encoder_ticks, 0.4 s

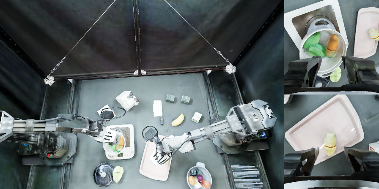R joints 11 12 15 0 62 62, -82 -92 78, 0 0 -100, 63 -78 0, 56. L joints 5 -15 44 -15 40 -57, -17 153 120, -14 -38 -91, -32 -86 41, 40. Camera -175 1 1009, 42 -1 -91, -6 -100 -2
2172,2181,2223,2053,2750,2757,56,2110,1877,2546,1882,2509,1404,40

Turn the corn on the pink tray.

2175,2216,2223,2053,2714,2760,56,2110,1877,2546,1882,2509,1404,40
